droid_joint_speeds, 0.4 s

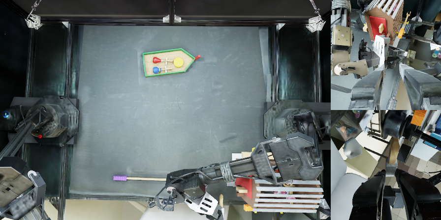R joints 20 35 -9 55 104 125, -305 -166 158, -57 -72 -39, 1 -48 87, 13. L joints -51 30 -34 -118 -77 102, -310 -24 313, 33 -84 -42, -93 -37 0, 23. Camera -6 -1 870, 7 2 -100, 2 -100 -2

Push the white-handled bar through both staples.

[0.12, 0.21, -0.04, 0.39, 0.25, 0.41, 1.00, 0.00, 0.00, 0.00, 0.00, 0.00, 0.00, 0.64]
